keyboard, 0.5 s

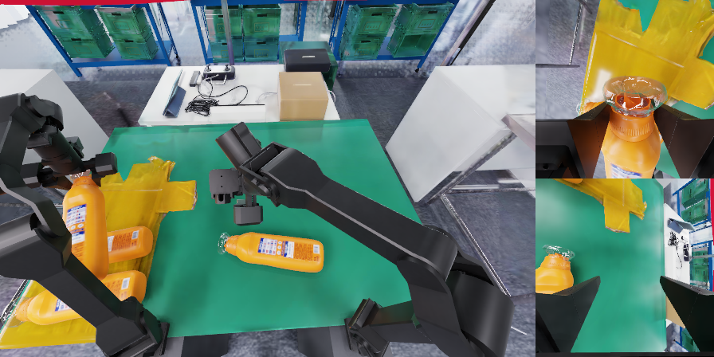R -70 432 307, -37 77 51, -3 -56 83, 86. L -498 475 325, -20 98 -1, 90 18 40, 48. Camera 641, 0 80 59, 100 0 0

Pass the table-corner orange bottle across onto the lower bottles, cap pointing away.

L> a35 f1 s24 k5 e8 l2 x44
